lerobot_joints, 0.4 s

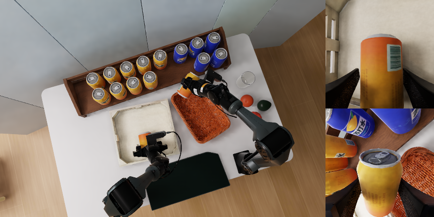R joints 21 101 -63 8 25 54, 405 -149 145, 48 27 -84, -51 -69 -51, 66. L joints -66 112 -38 53 42 -108, 197 126 35, 39 24 -89, -7 -95 -29, 76. Camera 187 45 1152, 14 -4 -99, -28 -96 0
{"right_j1.pos": 20.5, "right_j2.pos": 101.4, "right_j3.pos": -62.7, "right_j4.pos": 7.6, "right_j5.pos": 24.9, "right_j6.pos": 53.6, "right_grip.pos": 66, "left_j1.pos": -66.3, "left_j2.pos": 111.9, "left_j3.pos": -37.5, "left_j4.pos": 52.5, "left_j5.pos": 42.1, "left_j6.pos": -108.4, "left_grip.pos": 76}

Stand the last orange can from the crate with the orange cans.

{"right_j1.pos": 23.1, "right_j2.pos": 103.5, "right_j3.pos": -59.4, "right_j4.pos": -4.8, "right_j5.pos": 0.9, "right_j6.pos": 34.2, "right_grip.pos": 25, "left_j1.pos": -66.2, "left_j2.pos": 112.0, "left_j3.pos": -37.4, "left_j4.pos": 53.0, "left_j5.pos": 41.6, "left_j6.pos": -108.8, "left_grip.pos": 24}
